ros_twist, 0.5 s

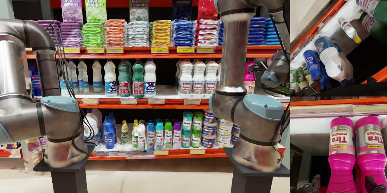R 492 -600 178, 93 -7 -36, 7 100 0, 83. L 380 571 -81, 83 -22 -52, 49 74 47, 87. Camera -582 26 279, 97 4 -23, 4 -100 0

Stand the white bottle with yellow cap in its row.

right_twist: {linear: {x: 0.000, y: 0.000, z: 0.000}, angular: {x: 0.00, y: 0.00, z: 0.00}}
right_gripper: {position: 0.084}
left_twist: {linear: {x: -0.015, y: 0.013, z: -0.016}, angular: {x: -0.01, y: -0.01, z: 0.05}}
left_gripper: {position: 0.088}
